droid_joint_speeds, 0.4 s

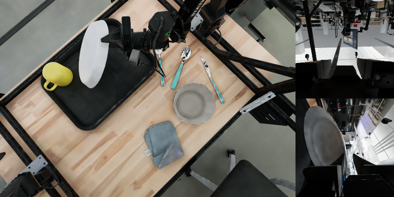R joints -10 97 27 73 30 -92, 160 -73 214, 64 77 6, -4 -4 100, 20. L joints -2 22 45 -25 -3 2, -2 247 387, 0 -100 -1, 100 0 3, 49. Camera -116 -11 701, 10 -7 -99, -68 -73 -1

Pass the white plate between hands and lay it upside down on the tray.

[0.07, -0.29, -0.03, -0.56, 0.07, 0.15, 0.58, 0.00, 0.00, 0.00, 0.00, 0.00, 0.00, 0.37]
